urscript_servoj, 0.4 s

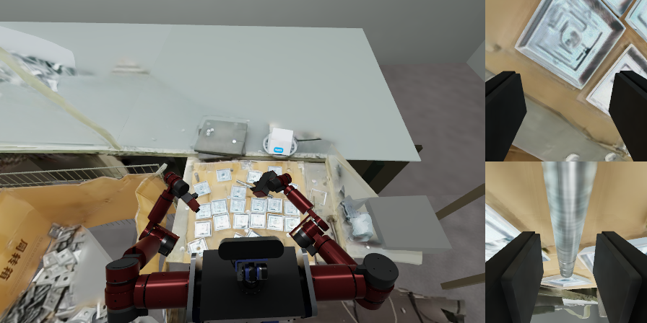R joints 158 -114 54 21 44 -55 -32, 576 -65 43, 30 53 -79, -87 50 0, 31. L joints -125 -91 122 -91 -33 115 3, 440 272 93, -8 -22 -97, -73 -65 21, 52. Camera -118 22 1305, 57 -2 -82, -4 -100 -1
servoj([2.7530, -1.9874, 0.9365, 0.3641, 0.7669, -0.9601, -0.5539]) # right
rq_move(154) # right
servoj([-2.1750, -1.5966, 2.1340, -1.5826, -0.5836, 2.0050, 0.0488]) # left
rq_move(85) # left

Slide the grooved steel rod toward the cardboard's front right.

servoj([2.7675, -2.0140, 0.9547, 0.2614, 0.7888, -0.9011, -0.6146]) # right
rq_move(156) # right
servoj([-2.3437, -1.6461, 2.1163, -1.2727, -0.4156, 1.7237, -0.0631]) # left
rq_move(84) # left
